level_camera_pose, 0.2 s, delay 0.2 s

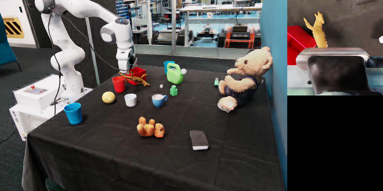R -108 394 1091, 3 98 20, -22 20 -96, 45. Camera 542, -3 46 89, 100 7 0
R473599523503598520478520404045

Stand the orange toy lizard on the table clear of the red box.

R485607524488583554495554416054
